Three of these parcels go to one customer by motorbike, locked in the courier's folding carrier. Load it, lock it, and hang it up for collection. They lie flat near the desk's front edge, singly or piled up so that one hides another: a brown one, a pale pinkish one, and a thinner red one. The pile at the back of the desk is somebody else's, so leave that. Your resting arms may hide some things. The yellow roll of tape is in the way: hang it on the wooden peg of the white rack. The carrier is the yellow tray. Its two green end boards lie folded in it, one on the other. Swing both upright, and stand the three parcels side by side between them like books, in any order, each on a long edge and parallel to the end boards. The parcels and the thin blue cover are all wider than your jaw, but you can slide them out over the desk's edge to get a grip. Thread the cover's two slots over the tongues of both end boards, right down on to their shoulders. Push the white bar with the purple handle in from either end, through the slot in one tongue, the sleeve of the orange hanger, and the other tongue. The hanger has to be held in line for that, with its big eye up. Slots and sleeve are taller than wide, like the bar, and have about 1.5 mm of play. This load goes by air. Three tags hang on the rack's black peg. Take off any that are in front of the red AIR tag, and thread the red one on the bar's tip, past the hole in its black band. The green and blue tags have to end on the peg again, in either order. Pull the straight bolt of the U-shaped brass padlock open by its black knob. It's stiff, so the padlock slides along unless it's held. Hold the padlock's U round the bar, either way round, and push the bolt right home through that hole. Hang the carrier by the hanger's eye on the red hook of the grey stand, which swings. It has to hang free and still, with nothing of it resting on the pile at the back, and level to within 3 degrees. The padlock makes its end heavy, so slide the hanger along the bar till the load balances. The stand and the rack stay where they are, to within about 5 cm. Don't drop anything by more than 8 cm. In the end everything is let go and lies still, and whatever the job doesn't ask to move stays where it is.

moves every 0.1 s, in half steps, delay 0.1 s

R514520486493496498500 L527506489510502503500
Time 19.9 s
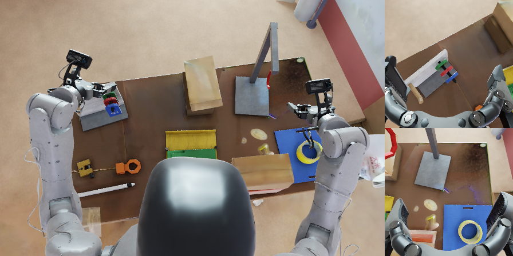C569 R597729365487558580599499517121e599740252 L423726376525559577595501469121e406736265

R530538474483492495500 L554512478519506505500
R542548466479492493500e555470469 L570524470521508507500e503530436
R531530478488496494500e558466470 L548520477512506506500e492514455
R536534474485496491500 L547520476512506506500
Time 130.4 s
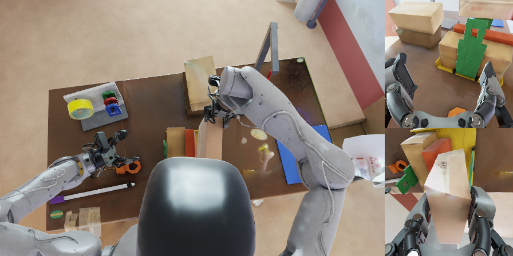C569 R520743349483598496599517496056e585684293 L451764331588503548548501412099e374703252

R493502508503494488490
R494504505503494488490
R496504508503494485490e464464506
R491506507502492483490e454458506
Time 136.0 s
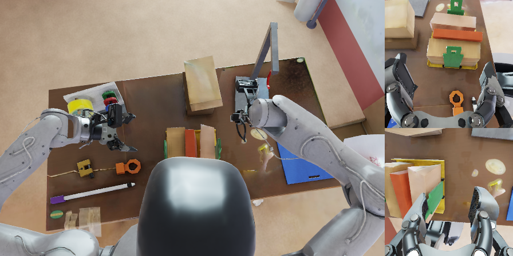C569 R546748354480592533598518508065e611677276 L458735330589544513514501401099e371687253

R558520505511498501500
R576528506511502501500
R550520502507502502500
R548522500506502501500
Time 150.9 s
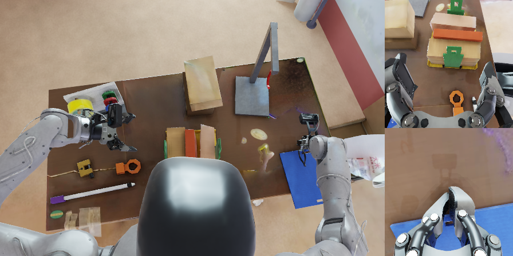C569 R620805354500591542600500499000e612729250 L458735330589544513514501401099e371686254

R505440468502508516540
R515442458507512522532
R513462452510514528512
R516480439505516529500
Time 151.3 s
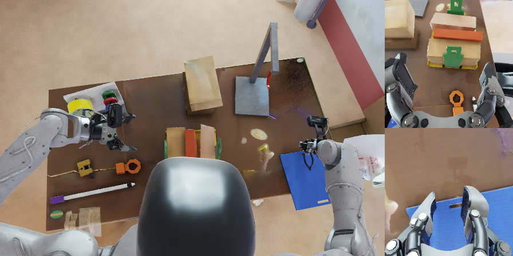C569 R620797346490589544599515493039e617727242 L458735330589544513514501401099e371686254

R514480440506516531500
R514478440508516529500
R516480439505516529500
R513480439505516529500
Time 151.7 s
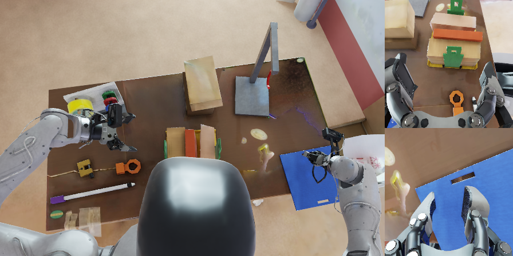C569 R622794334474583550591538483040e621723228 L458735330589544513514501401099e371686254

R513482439508516529500
R510484436508516529500
R509488431505516529500
R507488431505518529500
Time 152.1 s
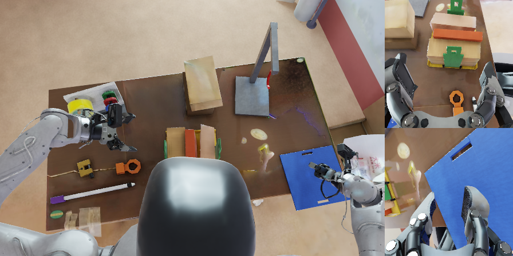C569 R624790321463573558577559475040e623719215 L458735330589544513514501401099e371686254

R503492429508520529500
R500496426510520528500
R499500424508522527500
R498498453505514516500
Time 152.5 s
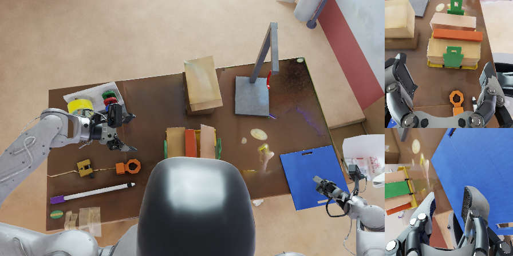C569 R625789307457561567559575470040e618720201 L458735330589544513514501401099e371686254

R496502452506514513500
R493498447511520517500
R495506445508520514500
R492510445508520514500
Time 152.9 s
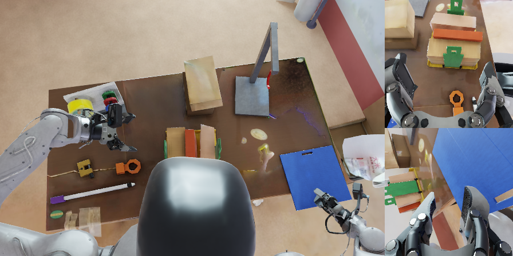C569 R624790295459553574547582467040e611722190 L458735330589544513514501401099e371686254

R488510443512524516500
R492512455507520512500
R491512463507522512500
R491512466512528516500
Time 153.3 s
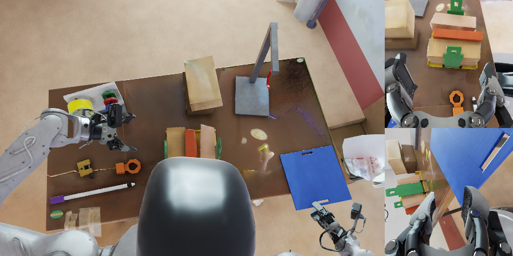C569 R623794284466546582534588466040e601724181 L458735330589544513514501401099e371686254

R485524466512534518500
R485528478511534517500
R483530501511532517500
R484532518511532517500
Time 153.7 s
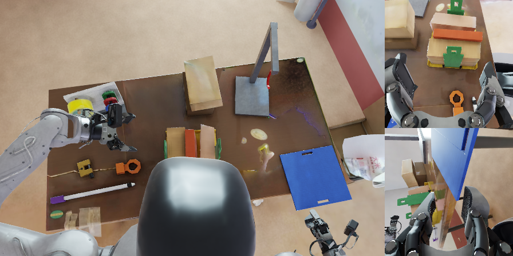C569 R620799278481536591516593466040e590728176 L458735330589544513514501401099e371686254

R489516519509520511500
R494506525505508503500
R502502532503504500500
R498502532
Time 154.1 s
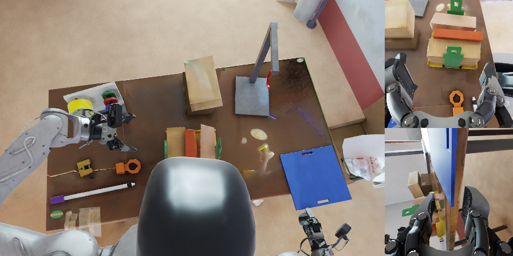C569 R618804282490532594506595468040e584733178 L458735330589544513514501401099e371686254

R498502527504502502500
R500500523
R502498522503504500500
R502498522
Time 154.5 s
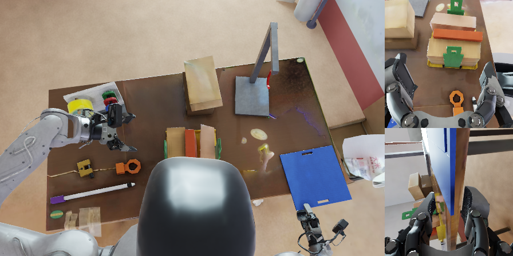C569 R617806285490531594505595469040e584736180 L458735330589544513514501401099e371686254

R499498521
R501498520
R501498514
R503496510
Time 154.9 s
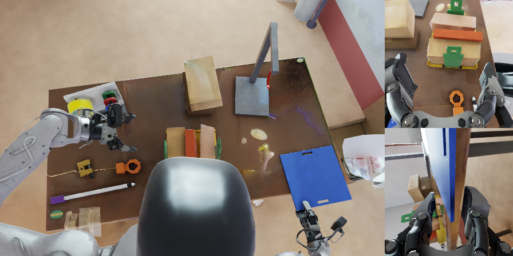C569 R617806287491531595505595469040e584737181 L458735330589544513514501401099e371686254

R503494508
R503494508
R503494508
R503494508
R503492508
R503492508
R502494506
R502496503
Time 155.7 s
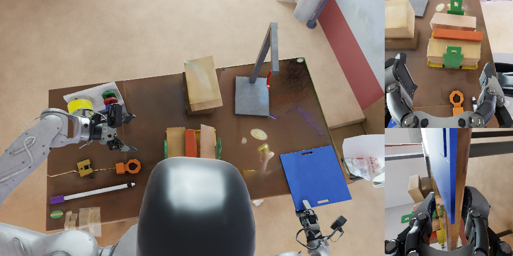C569 R617806288491531595505595469040e584737182 L458735330589544513514501401099e371686254

R502496503
R502496503
R502496503
R502496503
R502496503
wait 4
R500484503501502502460
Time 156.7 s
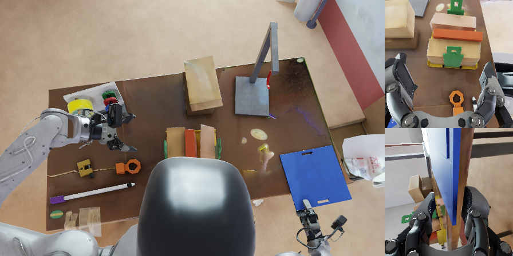C569 R617806288491531595505595470040e584737182 L458735330589544513514501401099e371686254

R498470504501500502460
R497464502500500500473
R498464501499500498491
R498464501500498500491
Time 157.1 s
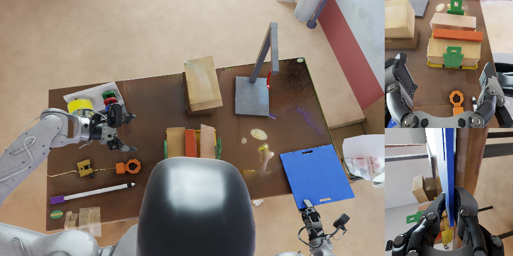C569 R617800290492530595504595470009e584735180 L458735330589544513514501401099e371686254

R496464501500498500492
R496466501
R497464502
R499480498
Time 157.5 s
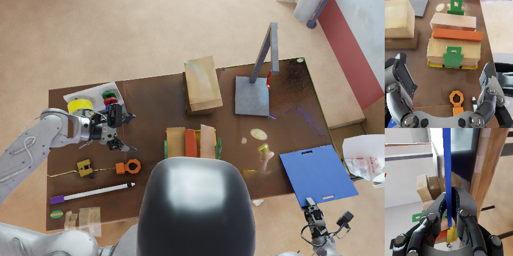C569 R617792291491530595505595470007e584732177 L458735330589544513514501401099e371686254

R499492498
hold
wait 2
R489462511502494503494
R480422526504488505494
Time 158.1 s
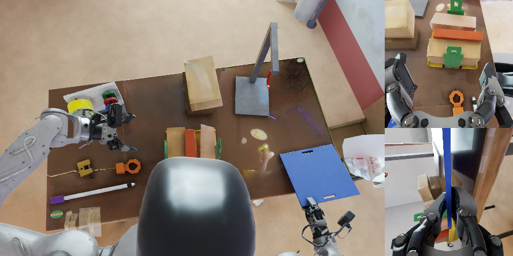C569 R616789291490530595504595470006e584731176 L458735330589544513514501401099e371686254

R462414530509476505494
R447432524512468508494
R445444521510468510494
R446442522510468510494
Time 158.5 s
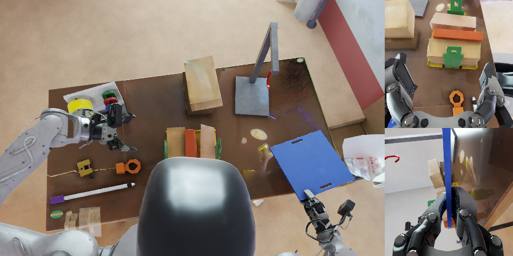C569 R608775296472523593503597477006e589729176 L458735330589544513514501401099e371686254

R442442523510466510494
R439446523512464508494
R435448524511464507494
R436448522511466507494
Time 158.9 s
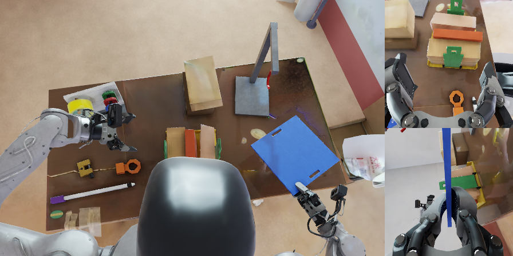C569 R596764300449514585500599484006e596729181 L458735330589544513514501401099e371686254

R432448521511464507494
R429450520511464507494
R431456519509466505494
R432464518508468507494
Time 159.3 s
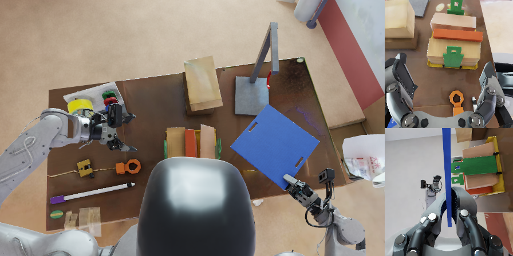C569 R582754305429505570498600491006e602730188 L458735330589544513514501401099e371686254

R452476513505478503494
R450482511504478502494
R436482512505472503494
R447484511504476502494
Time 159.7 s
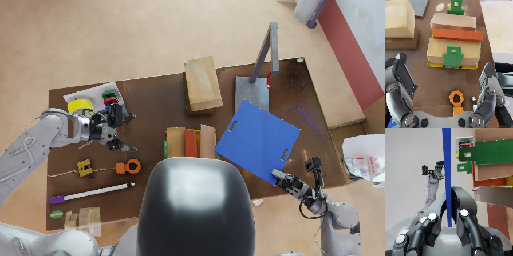C569 R570749307417500556496600494006e606732197 L458735330589544513514501401099e371686254

R447490511503476500494
R436494510503472500494
R446494509503476500494
R446496509503478500494e516502556
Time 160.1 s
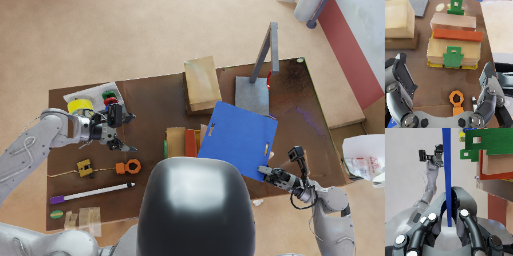C569 R558748309408498540496600495006e609735207 L458735330589544513514501401099e371686254

R435502511503474500494e514504566
R442504508502476499494
R443502509503476498494
R437504511503474500494
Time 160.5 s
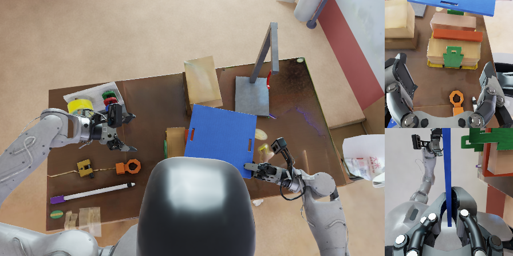C569 R546748311403499524497600496006e610736218 L458735330589544513514501401099e371686254

R439500510503476500494
R452504510503484500494e498500550
R462508507501492502494e505494535
R471514502499494498494
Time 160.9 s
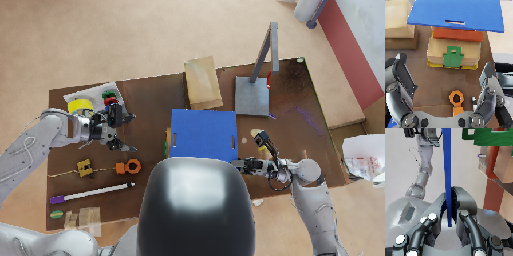C569 R535749313401498511497600497006e608739229 L458735330589544513514501401099e371686254

R476510501
R478506502501496502494
R483506501e502494516
R484504502e508490517
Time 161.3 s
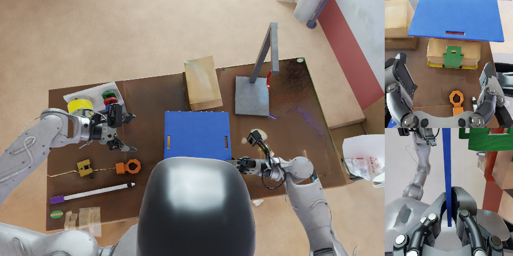C569 R530751313400498508498600497006e607739232 L458735330589544513514501401099e371686254

R488506502499496498494
R488506502
R486506501
R490504500
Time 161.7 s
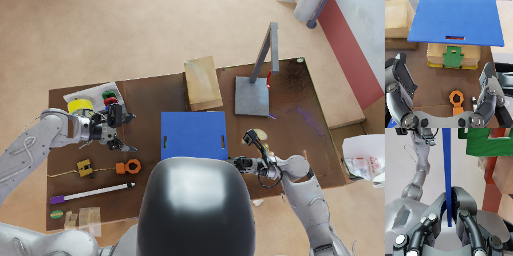C569 R527752313400498506498600497006e608738234 L458735330589544513514501401099e371686254

Re505494506
Re508492507
hold
hold
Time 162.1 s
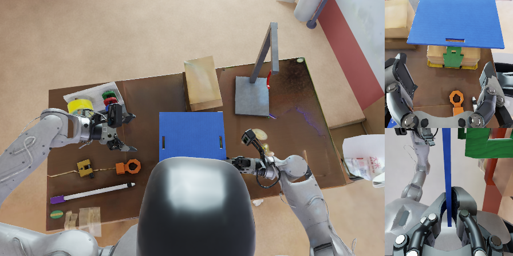C569 R526753313400498506498600497006e608738235 L458735330589544513514501401099e371686254

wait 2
R501510502502498496494
R501520502505498493494
R500514500
R497512500
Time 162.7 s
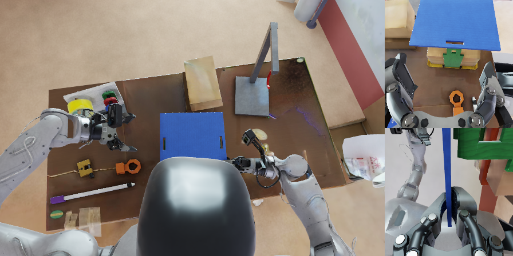C569 R527755314400501506501600499006e608738236 L458735330589544513514501401099e371686254

R497514500
R499516498e505494509
R499514498e509490511
R502518499
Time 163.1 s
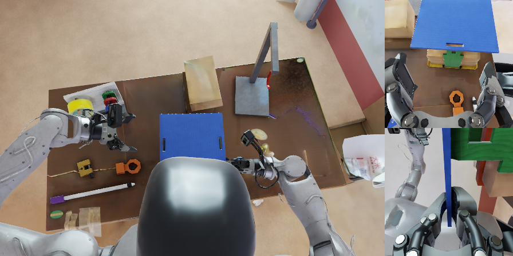C569 R527757314400500505500600499006e608738236 L458735330589544513514501401099e371686254

R500516500499500496494
R500512500
R499504498
hold
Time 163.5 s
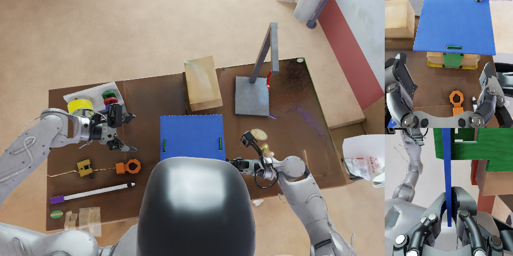C569 R527760314400502506502600499006e609737237 L458735330589544513514501401099e371686254

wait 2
R499514498
R499526498
R497528500
R497516500
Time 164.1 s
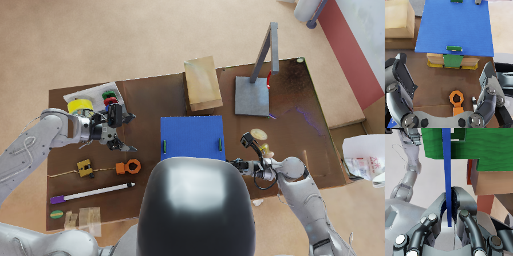C569 R527764314400502506502600499006e608738238 L458735330589544513514501401099e371686254

R497512500
R497512500502498499494e506492511
R497514500e507492512
R502516499
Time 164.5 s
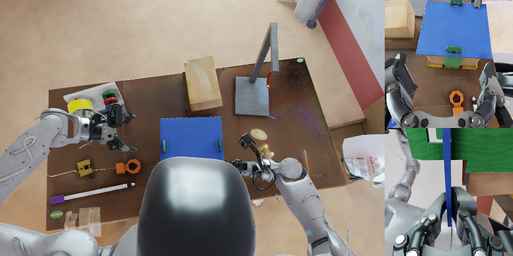C569 R526766314400502505502600500006e607738239 L458735330589544513514501401099e371686254

R500518497
R499516498
R497508500
R497502500
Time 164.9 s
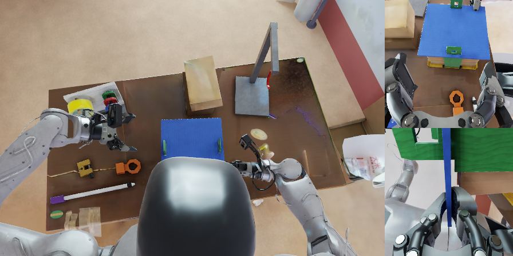C569 R527769314400503505503600499006e607738240 L458735330589544513514501401099e371686254

hold
hold
R510498497499500498519 L508528507499498508476
R523496497499500498519 L516558513498498520476
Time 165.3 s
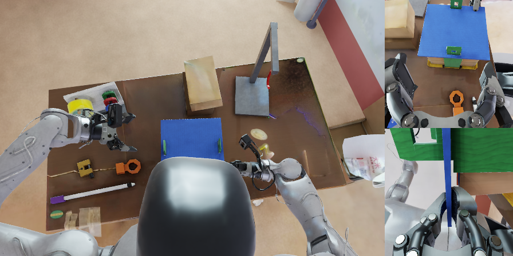C569 R527769314400503505503600499008e607738240 L458736330588545514515501401095e371686254

R533496500500500500515 L521570511496498524485
R524498501 L515542509498498514500
R534486504502504496500 L511542507497500515500
R548470503505506493500e543460486 L506562511497498525500
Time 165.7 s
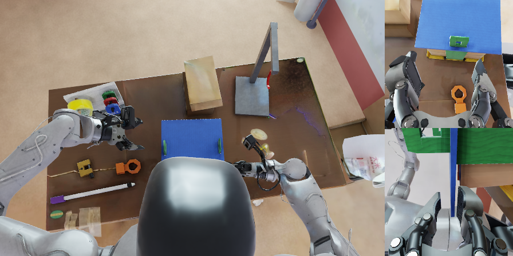C569 R531768313400503505503600499024e609736239 L461747332581557514516501401076e373689259

R551468503508506494500e544456488 L509558508496498524500
R521476507514510486500 L496556498495500527500
R494474515519516479500 L485564494495498532500
R490480503513510487500 L492542493496498521500
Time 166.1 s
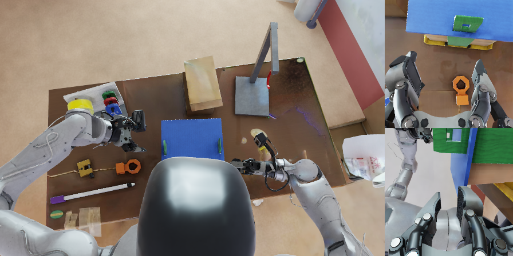C569 R536761316402512514513599509024e617728235 L459762333565575513518502402076e375692264

R488482504516510488500 L489536486495500522500
R482482512521516481500 L471550482494500531500
R487480506513510487500 L486532486495500519500
R484480502513510487500 L480532485496500521500
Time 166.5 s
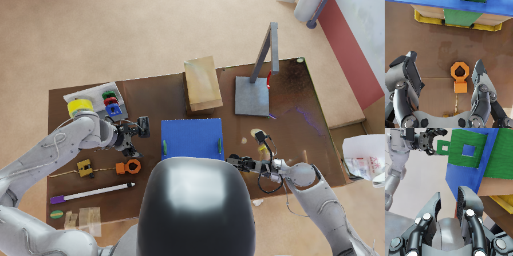C569 R534757317404518523522596517024e620724232 L456770331552584511519501402076e376693266

R480480513521516481500 L465542479494500531500
R484480505514510489500 L478532482496500521500
R485482504513510487500 L479528483496500521500
R482482512518516481500 L463542476494498531500
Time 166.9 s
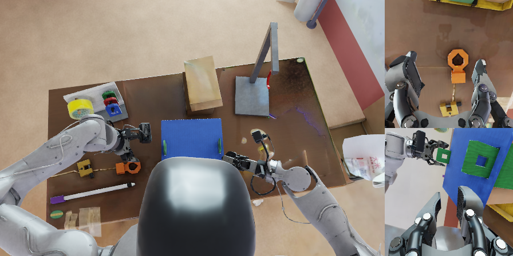C569 R530754320410526536536590525024e623721230 L448777327534594508520501402076e378694268

R484480505514510489500 L477530480495500519500
R484480505513510487500 L475530479495500519500
R481480515518516481500 L462542474494498531500
R481476505516510488500 L477534477495500522500
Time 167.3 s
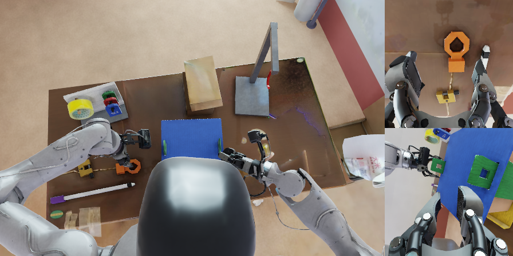C569 R527750322417531547548583530024e624719229 L442784324519598505521501402076e379695269

R481478505514510489500 L476534476493502521500
R479478512519516482500 L460542473494500531500
R478478505514508489500 L473534478495498522500
R477474503517508489500 L494514489496500508500
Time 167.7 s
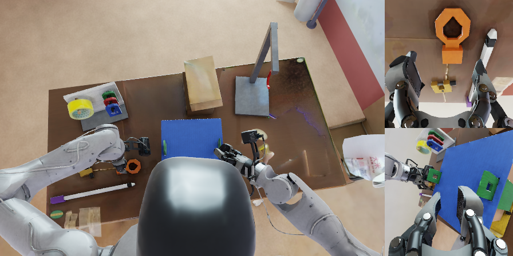C569 R523746324425533558559573534024e623721229 L436791319500600502521501402076e381698272

R480472513525514483500 L499504498
R468460508529510485500
R469460506530510486500
R477460503533504490500
